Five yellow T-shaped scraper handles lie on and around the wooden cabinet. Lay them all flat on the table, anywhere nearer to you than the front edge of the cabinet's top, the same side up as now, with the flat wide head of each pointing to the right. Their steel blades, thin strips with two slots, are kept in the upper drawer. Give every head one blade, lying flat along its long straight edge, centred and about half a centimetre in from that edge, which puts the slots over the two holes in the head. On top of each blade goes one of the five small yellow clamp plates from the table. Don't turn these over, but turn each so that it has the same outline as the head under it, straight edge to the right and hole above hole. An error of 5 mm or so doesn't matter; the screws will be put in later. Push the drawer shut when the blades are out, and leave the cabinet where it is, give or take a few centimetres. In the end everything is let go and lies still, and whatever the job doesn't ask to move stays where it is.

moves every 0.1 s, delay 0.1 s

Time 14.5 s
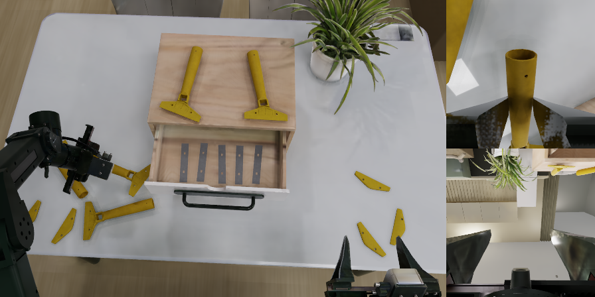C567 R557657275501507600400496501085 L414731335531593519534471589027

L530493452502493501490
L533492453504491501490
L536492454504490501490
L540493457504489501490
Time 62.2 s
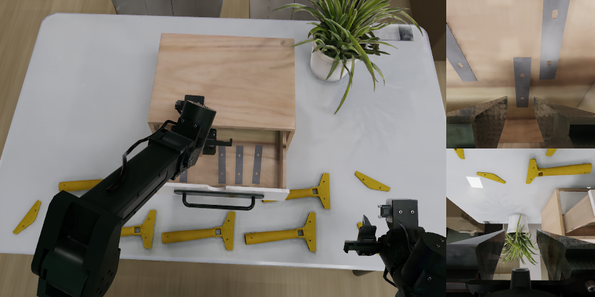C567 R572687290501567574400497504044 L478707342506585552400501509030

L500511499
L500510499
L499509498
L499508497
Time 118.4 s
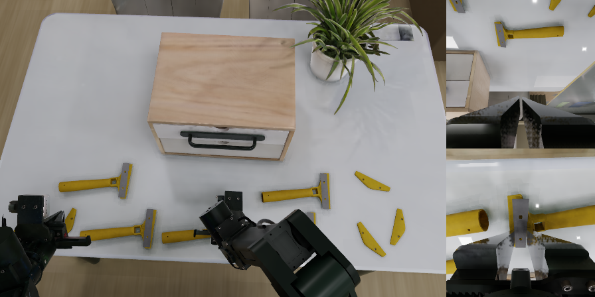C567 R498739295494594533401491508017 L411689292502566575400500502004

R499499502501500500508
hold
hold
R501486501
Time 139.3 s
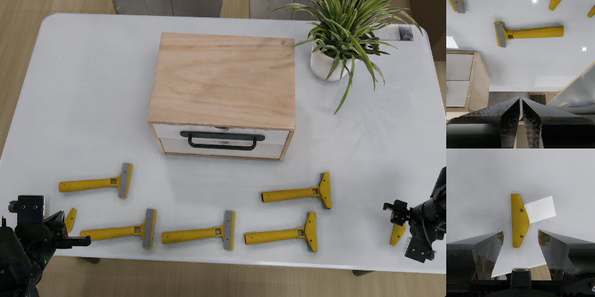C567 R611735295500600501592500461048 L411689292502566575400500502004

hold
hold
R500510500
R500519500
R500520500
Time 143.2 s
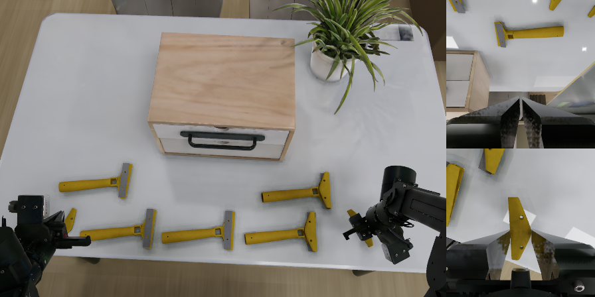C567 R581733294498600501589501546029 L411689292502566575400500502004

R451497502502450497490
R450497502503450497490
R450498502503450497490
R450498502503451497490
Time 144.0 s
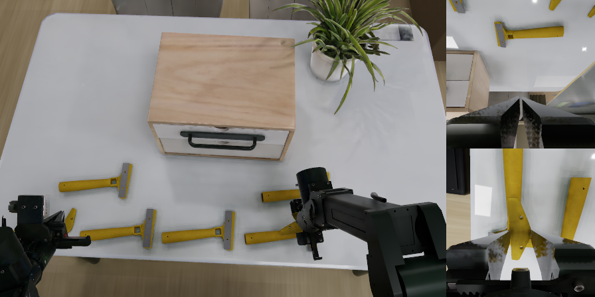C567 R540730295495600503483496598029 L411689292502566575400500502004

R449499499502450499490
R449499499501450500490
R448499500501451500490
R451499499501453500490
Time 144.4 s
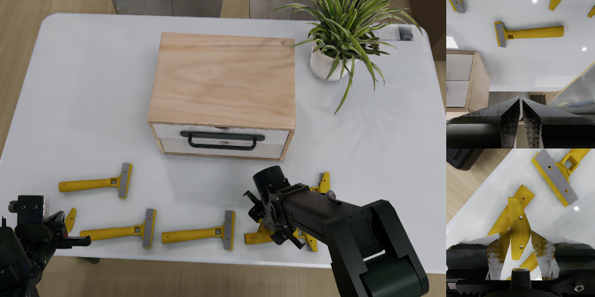C567 R519729295493600502428494569029 L411689292502566575400500502004

R455499498501456500490
R461503498501461500490
R465507499501465500490
R478517499500477500490
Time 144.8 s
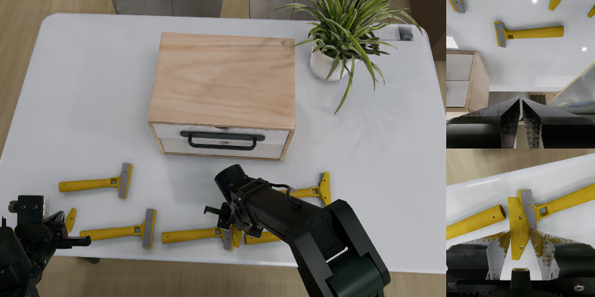C567 R502729294491600498403492523029 L411689292502566575400500502004

R489524500501487500490
R497523502501495500490
R497517504
R497509506
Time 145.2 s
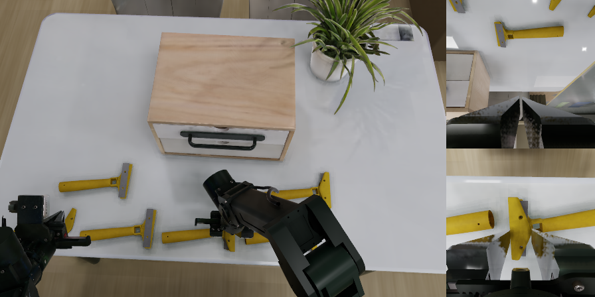C567 R498736292492600494400493507029 L411689292502566575400500502004

R498504505
R498502504
R498502504
R498501504
R498502504
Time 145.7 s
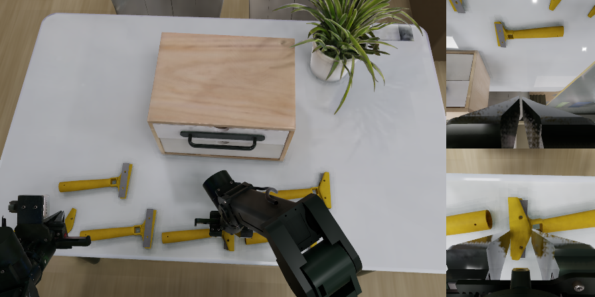C567 R498737293492600495401492507029 L411689292502566575400500502004

R499501503
hold
hold
hold
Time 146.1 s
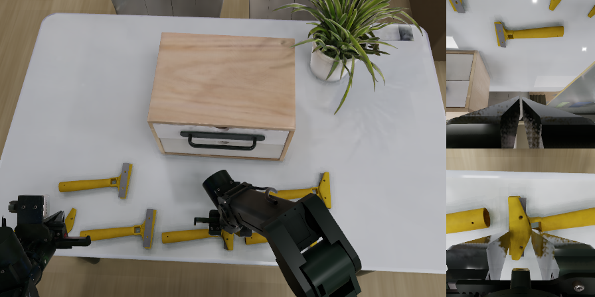C567 R497738293491600496401492507029 L411689292502566575400500502004

R501502500
R501504500
R501504500
R501503500
R500501500500500500514
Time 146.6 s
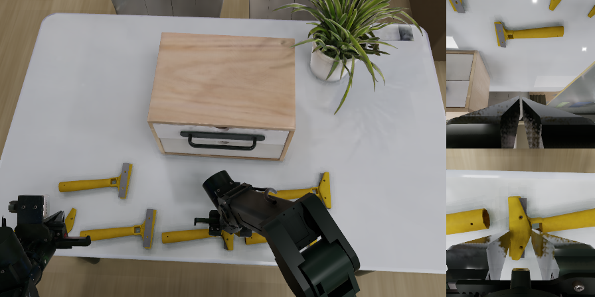C567 R497739293492600496401492506029 L411689292502566575400500502004

R500501500500500500508
hold
R501500500
R503485500 L496508501496488500540
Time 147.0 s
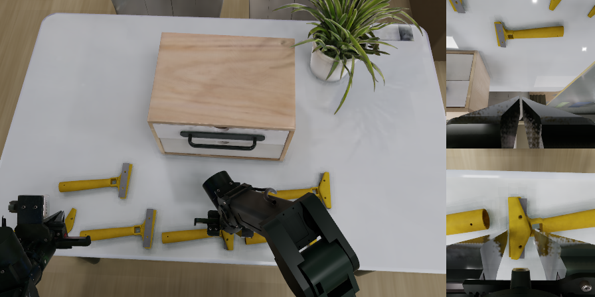C567 R497739293492600496401492506037 L411689292502566575400500502004

R505471500501500500500 L492516501492475499540
R520456497511501499523 L486522502489462498531
R535452492520502497523 L483524503489455496512
R545450493527503496513 L482527501488451494500
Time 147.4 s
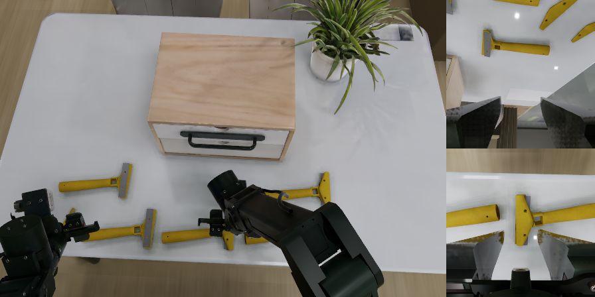C567 R502728291492600504401492506052 L410696292482574564404501472046

R546448498532502497500 L482528498488450493500
R546446498533502498500 L483528496490450491500
R546445498533502498500 L484529495491450490500
R546445497532501498500 L486529495492451488500
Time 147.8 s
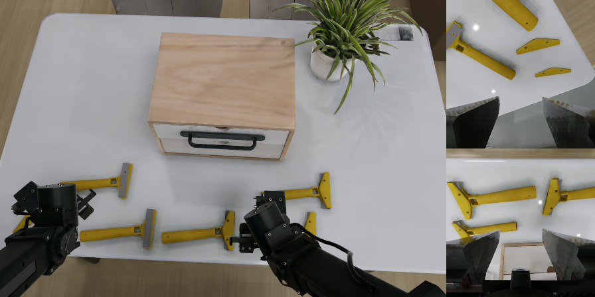C567 R521708287497592540400494506059 L405706293461585534437502422048

R546445496532501497500 L486528493493451488500
R544446495530500497500 L487528492495451487500
R543448495529500497500 L489529493496451486500
R541450494528500496500 L489529494499451485500
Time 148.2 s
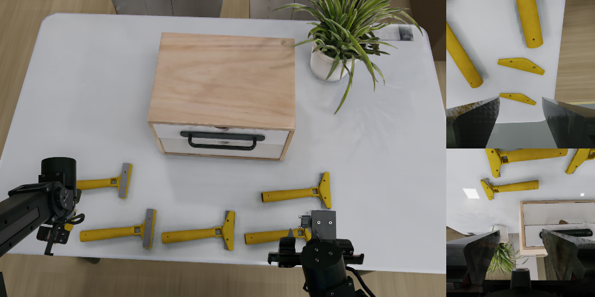C567 R539688284500569572400494506059 L402717294464593505493503400048

R538451492527498497500 L490529494501451486500
R533455493524497497500 L491529495503452486500
R529460492522496497500 L492529496504453487500
R521468493517496497500 L492526497505456489500
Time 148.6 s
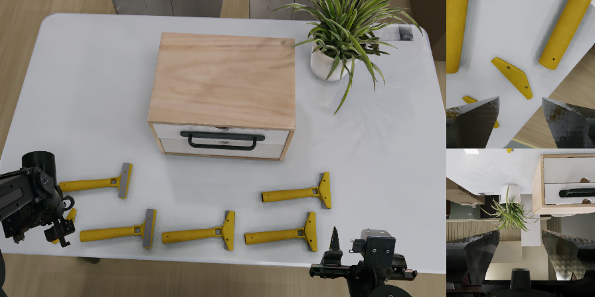C567 R556671281505541591400495507059 L398727296484599494551504414048

R515473494515496498500 L492524499506460491500
R505484497509496499500 L494521500506466493500
R498491499505496500500 L495519500505470495500
R496494501503497500500 L498512497502482497500
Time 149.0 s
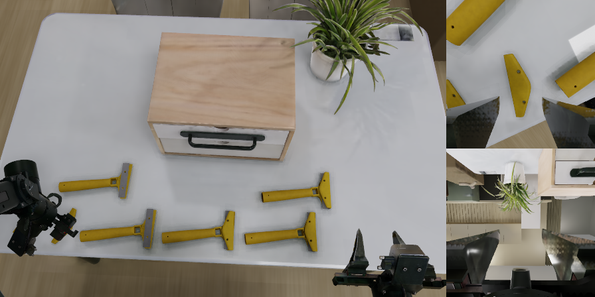C567 R562664279504528596400496505059 L395735298497600500585503448048

R497494501502498500500 L501506495499492499500
R497494501502498500500 L502503494
R497494501502498500500 L502503493
R498495500 L502503493497500499500
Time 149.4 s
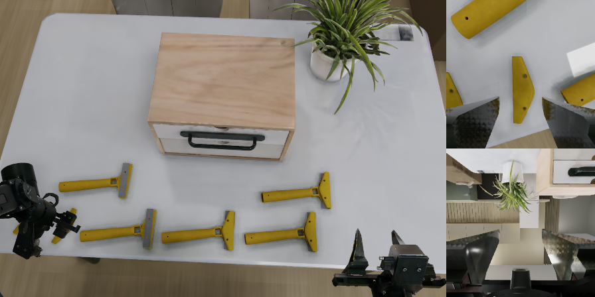C567 R561664279503528596400496504059 L394736299498600503591503458048

R499496500 L502503493497501499500
R500497500 L502503493
L501502495
L500501497
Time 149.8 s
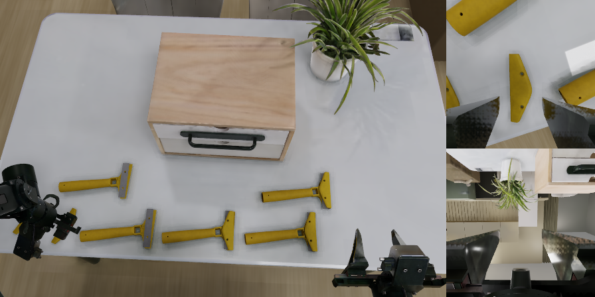C567 R561663279502526596400496503059 L395737298499600501591502458048

hold
hold
hold
hold
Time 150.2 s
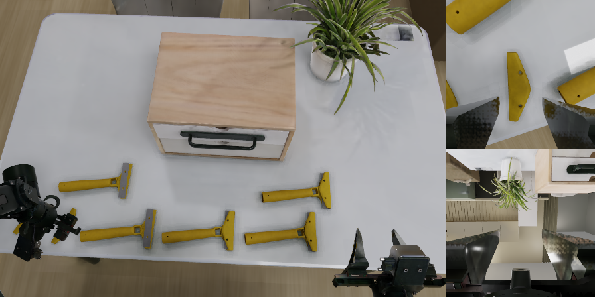C567 R561663279502526596400496503059 L395737297499600501591501458048

L500509500
L500519500
L499519501
L498514504
L498509506
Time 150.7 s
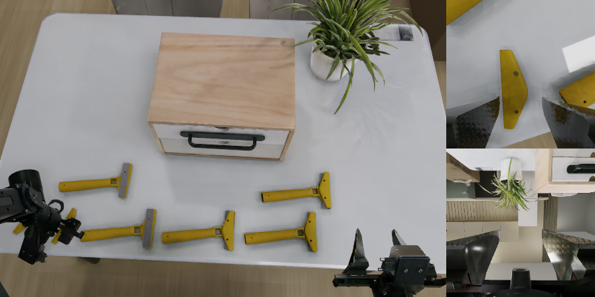C567 R561663279502526596400496503059 L395743296500600499591500458048

L498508505
L498504504501500501472
L499502503501500501472
L502502501501500500484
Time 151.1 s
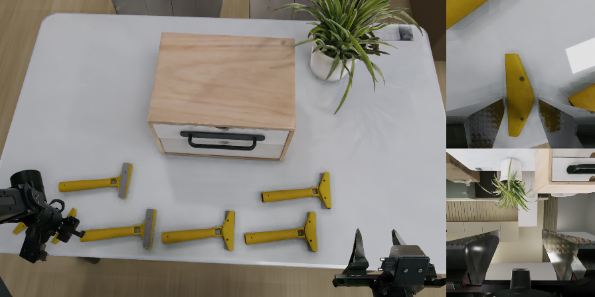C567 R561663279502526596400496503059 L394745297498600500591502458033

L503502500501500499492
L503502501501500499492
L503502501500500499492
L503496501
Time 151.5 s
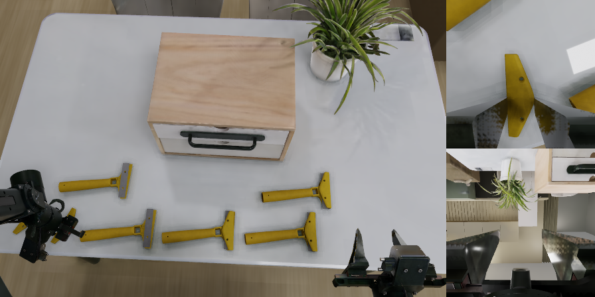C567 R561663279502526596400496503059 L394745297498600500591502458029

L503491500
L503486500
L501482503
L501487503
L501494501
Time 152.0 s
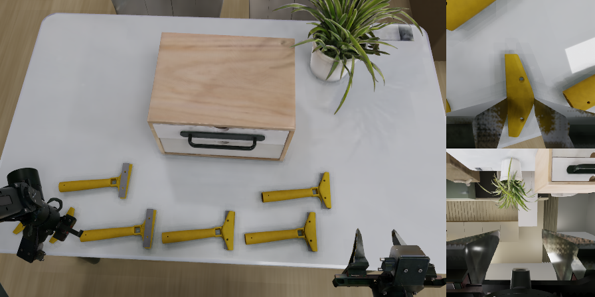C567 R561663279502526596400496503059 L394741297498600500591501458029

L501498501
L501497502
L501497502
L501497503
L501498502
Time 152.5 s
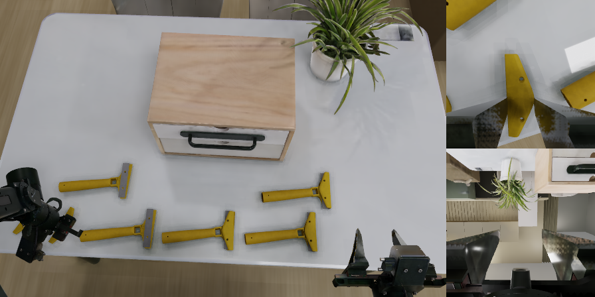C567 R561663279502526596400496503059 L395740297499600500591501458029

L500498502
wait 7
L508488500500505500490
L515476500500510500490
L535473501500527499490
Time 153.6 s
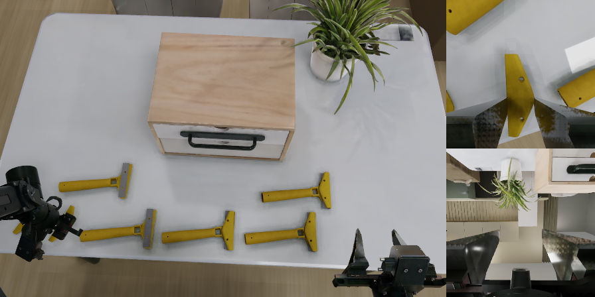C567 R561663279502526596400496503059 L396737297499600501589502455029

L551478499499541498490
L558482498498549498490
L555483498498550498490
L549485498498549499490
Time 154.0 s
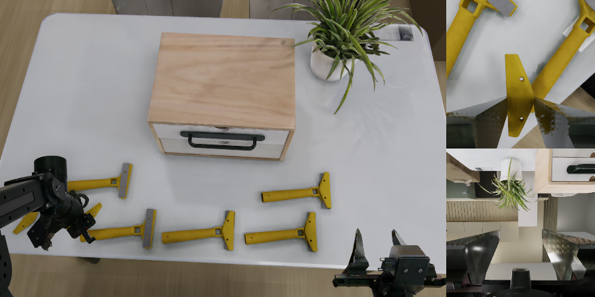C567 R561663279502526596400496503059 L415728297501600501557500418029

L546487498498550499490
L541490497498550499490
L537492499499550500490
L533495499499550500490
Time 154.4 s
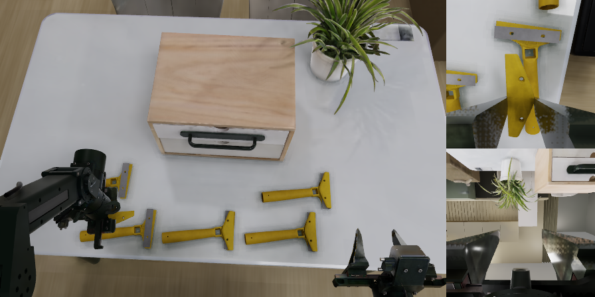C567 R561663279502526596400496503059 L432723295502600497498498400029

L529497500499550501490
L523501499499550501490
L519505498499551502490
L514508497498551502490
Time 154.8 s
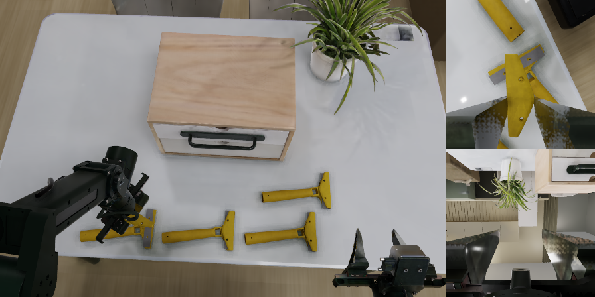C567 R561663279502526596400496503059 L443722294501600496440497420029

L512510499499550502490
L506513499499547502490
L503515500500545502490
L500519501501539502490
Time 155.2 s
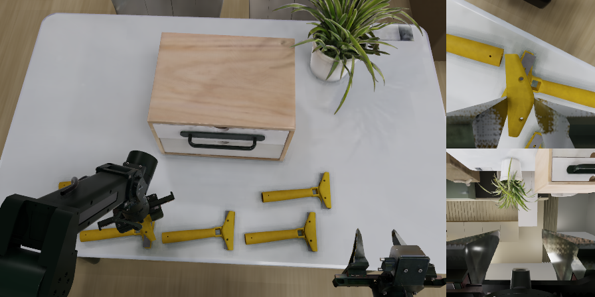C567 R561663279502526596400496503059 L446725292496600493406494468029

L499524500501534501490
L498528501501521501490
L499529503501511501490
L500523503502504500490
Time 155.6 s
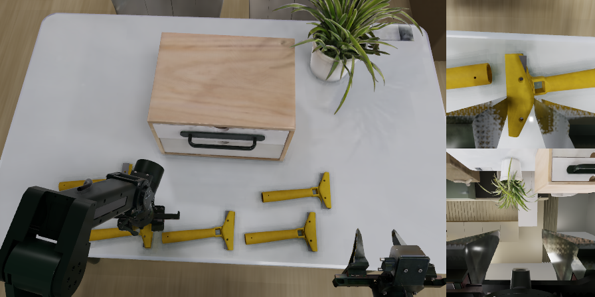C567 R561663279502526596400496503059 L445734292493600494400493502029

L500517504
L500509504
L499505502
L499502503
